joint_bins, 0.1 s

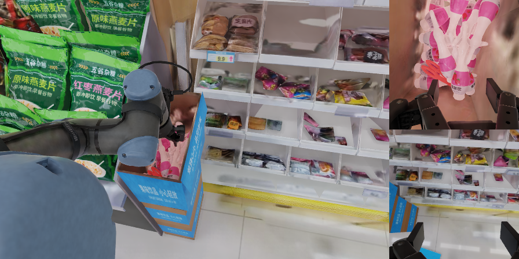R joints -71 -53 -111 -78 82 15, 369 -332 576, 49 2 -87, 2 -100 -1, 88. L joints -85 -98 -131 -35 90 -3, 456 190 183, 11 1 -99, 14 -99 1, 58. Camera 69 3 900, 52 12 -84, 13 -99 -6

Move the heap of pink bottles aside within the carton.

128 128 128 128 128 128 255 129 127 128 128 127 130 169
